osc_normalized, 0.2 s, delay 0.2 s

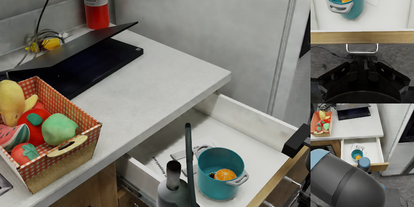R 312 -11 105, 6 0 -100, 9 -100 0, 26. Camera 149 595 746, 60 -55 -58, -67 -74 0

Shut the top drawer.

[0.032, 0.007, -0.001, 0.000, 0.000, 0.000, 0.38]
